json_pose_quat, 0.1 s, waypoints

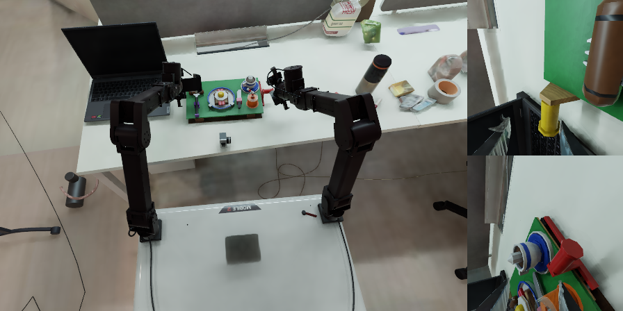R 497 -169 107, 76 29 -59, -50 -31 -81, 43. L 591 200 75, 76 -1 -65, -65 1 -76, 45. Camera -198 31 886, 46 -3 -89, -10 -100 -2
{"right": {"position": [0.497, -0.169, 0.107], "rotation": [0.358, -0.760, 0.463, -0.281], "gripper": 0.043}, "left": {"position": [0.591, 0.200, 0.075], "rotation": [0.296, -0.639, 0.645, -0.298], "gripper": 0.045}}

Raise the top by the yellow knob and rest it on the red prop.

{"right": {"position": [0.505, -0.174, 0.093], "rotation": [0.332, -0.680, 0.613, -0.225]}, "left": {"position": [0.591, 0.200, 0.076], "rotation": [0.296, -0.638, 0.646, -0.297]}}
